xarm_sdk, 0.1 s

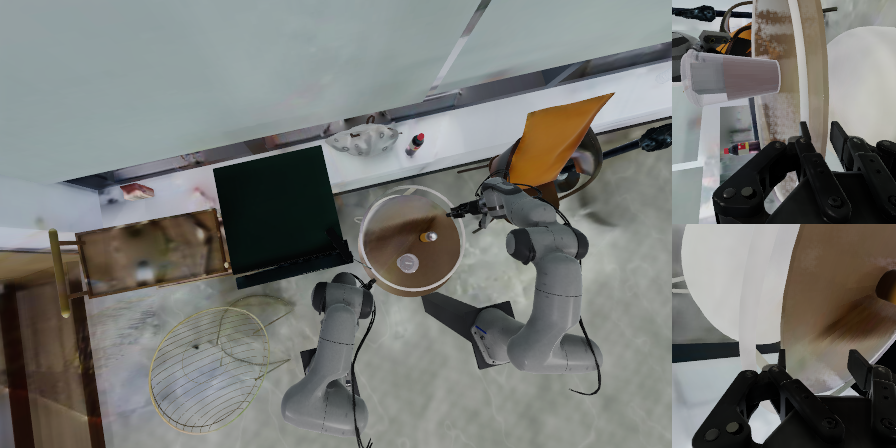R 507 -423 521, 7 67 -74, -36 71 60, 64. L 247 56 478, 44 -85 -28, -13 25 -96, 27. Camera 441 215 2034, 9 -2 -100, -23 -97 0
right.set_servo_cartesian([507.0, -422.7, 520.8, 140.9, 16.6, -166.4])
right.set_gripper_position(624)
left.set_servo_cartesian([246.6, 56.2, 478.5, -106.4, 0.0, -152.5])
left.set_gripper_position(263)

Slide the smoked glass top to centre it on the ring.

right.set_servo_cartesian([507.0, -419.2, 515.4, 143.6, 12.8, -162.8])
right.set_gripper_position(622)
left.set_servo_cartesian([244.0, 56.1, 475.5, -105.7, -0.9, -152.0])
left.set_gripper_position(268)
